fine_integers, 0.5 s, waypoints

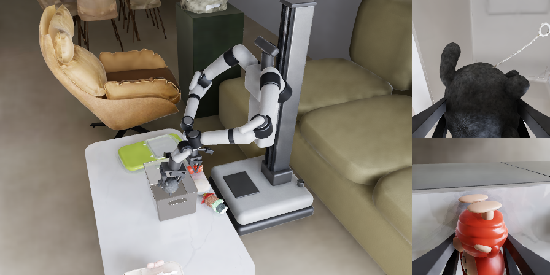R 367 3 23, 0 21 -98, 2 98 21, 42. L 562 222 169, 27 -2 -96, -96 4 -27, 59. Camera 870 1480 1294, -30 -77 -56, -93 36 0
36702,275,2292,282,31223,3365,4210,56157,22230,16917,-20328,21219,-3034,5936

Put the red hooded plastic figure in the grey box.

36684,-7,3215,288,31168,3290,0,56244,22089,5554,-20305,21206,-3161,1904
